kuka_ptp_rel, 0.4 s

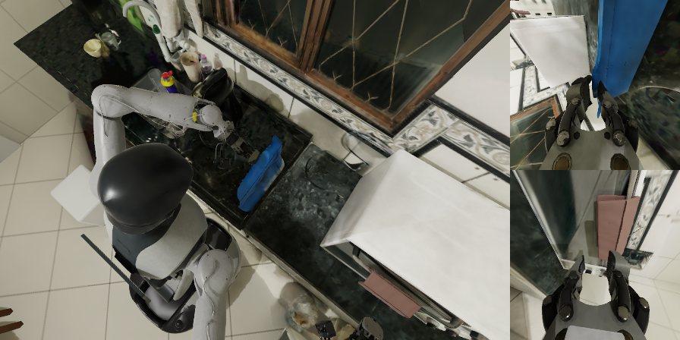R joints -19 54 12 -82 -80 -4 -61, 189 -701 310, 96 4 -26, 26 1 96, 39. L joints 131 63 -143 -99 74 -8 31, 408 -85 234, 5 -83 -55, -2 55 -84, 9. Camera 120 -318 1149, 26 21 -94, 62 -78 0

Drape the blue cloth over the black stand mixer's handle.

R: GRIP(40.4)
L: PTP_REL {A1 5.12, A2 -1.23, A3 -5.27, A4 1.21, A5 -3.69, A6 9.47, A7 -2.28}
L: GRIP(0.0)
